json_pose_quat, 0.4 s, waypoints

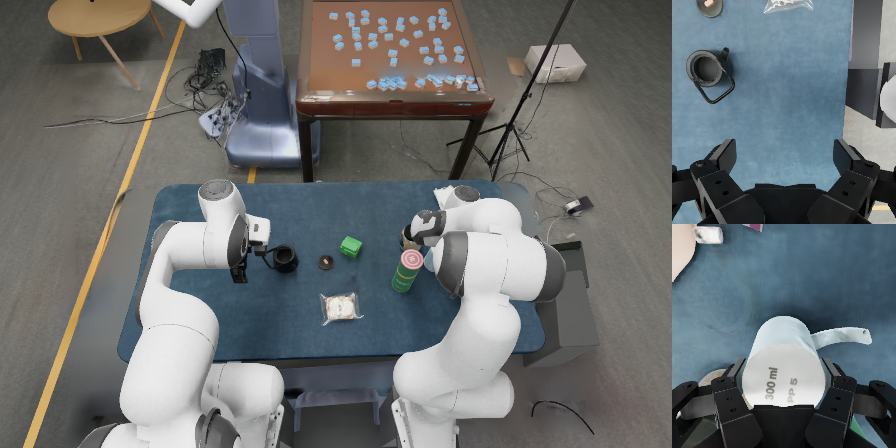R 475 -363 88, 0 0 -100, -100 -1 0, 62. L 324 244 311, -2 1 -100, -100 2 2, 85. Camera -159 11 1263, 54 -1 -84, -2 -100 0
{"right": {"position": [0.475, -0.363, 0.088], "rotation": [0.001, -0.712, 0.702, 0.001], "gripper": 0.062}, "left": {"position": [0.324, 0.244, 0.311], "rotation": [0.004, 0.700, -0.714, -0.011], "gripper": 0.085}}

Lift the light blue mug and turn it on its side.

{"right": {"position": [0.475, -0.362, 0.131], "rotation": [-0.001, -0.712, 0.703, 0.002], "gripper": 0.023}, "left": {"position": [0.330, 0.241, 0.313], "rotation": [0.045, 0.710, -0.703, 0.011]}}
